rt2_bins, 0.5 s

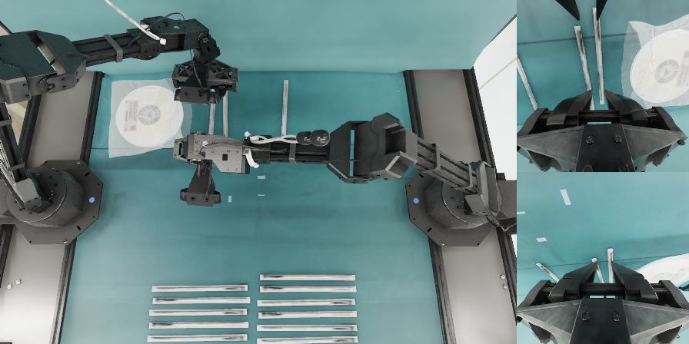R 124 102 35, 29 1 -96, 7 100 3, 26. L 267 110 50, -18 1 -98, 8 100 -1, 25. Camera -156 -16 796, 29 1 -96, 1 -100 -1

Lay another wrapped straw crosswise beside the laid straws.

0 139 135 127 128 125 138 145 131 130 127 129 131 135 147
